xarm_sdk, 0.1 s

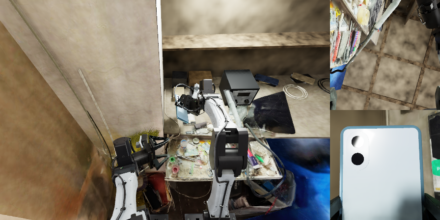R 507 -52 139, 48 55 -68, -1 -77 -64, 77. L 253 38 168, 41 -91 -12, 28 0 96, 98. Camera -61 32 802, 64 1 -77, -1 -100 -2
right.set_servo_cartesian([507.2, -51.8, 139.0, -137.0, -21.1, -19.6])
right.set_gripper_position(669)
left.set_servo_cartesian([252.5, 37.6, 167.5, 97.1, 14.6, 26.0])
left.set_gripper_position(844)

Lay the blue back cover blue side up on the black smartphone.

right.set_servo_cartesian([513.8, -49.9, 134.7, -141.9, -23.3, -16.7])
right.set_gripper_position(576)
left.set_gripper_position(850)
